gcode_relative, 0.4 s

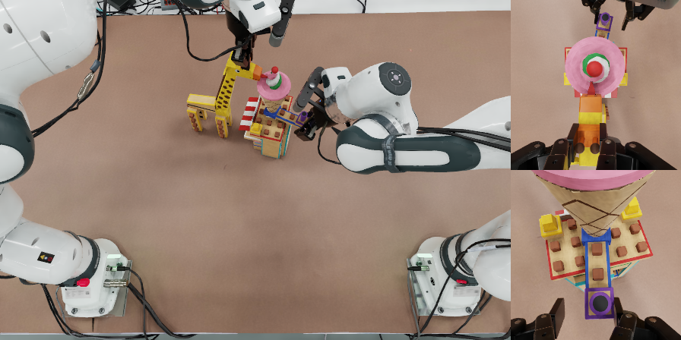R 358 -103 215, 22 36 -91, 88 -48 2, 57. L 436 52 397, 0 0 -100, -96 27 0, 26. Camera -89 23 1038, 35 1 -94, 0 -100 -1

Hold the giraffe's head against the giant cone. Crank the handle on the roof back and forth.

T1 G91 G1 X-13.8 Y10.8 Z-4.7 A-0.4 B-0.4 C-8.9 S56.0
T2 G91 G1 X0.0 Y0.0 Z0.0 A0.0 B0.0 C0.0 S0.0
